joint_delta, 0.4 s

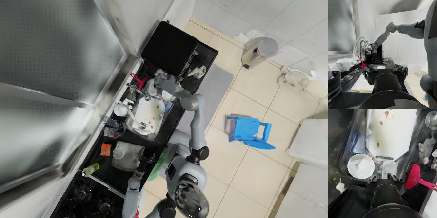R joints -122 -46 36 72 30 25 -40, 508 -513 133, 11 4 -99, 93 36 12, 29. L joints 153 22 -73 -122 -61 -36 18, 298 -22 293, 10 -99 0, -99 -10 -5, 101. Camera 310 -274 1572, 4 -7 -100, -87 -50 0

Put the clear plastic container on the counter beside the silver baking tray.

R473498506511496474527499 L500500500500500500500501
